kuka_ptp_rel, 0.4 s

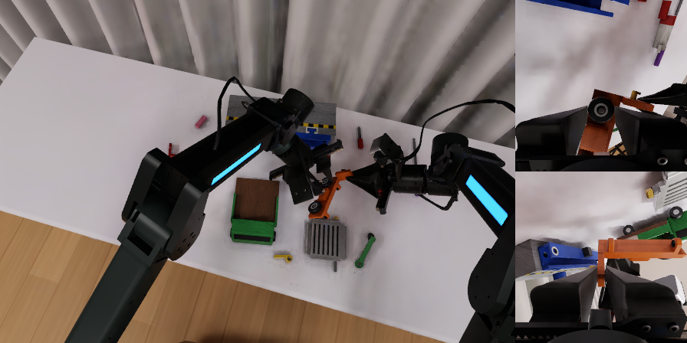R joints -6 140 97 -47 -58 -72, 456 -141 87, 8 85 -52, -93 25 27, 8. L joints -26 152 123 -47 41 138, 446 -83 69, -13 -68 -72, 26 -73 64, 30. Camera 149 6 763, 38 7 -92, 20 -98 0

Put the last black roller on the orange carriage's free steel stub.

R: PTP_REL {A1 0.07, A2 0.02, A3 -0.14, A4 0.24, A5 0.04, A6 0.10}
R: GRIP(0.0)
L: PTP_REL {A1 -0.22, A2 -0.64, A3 -1.37, A4 1.21, A5 -0.37, A6 -0.29}
L: GRIP(45.0)
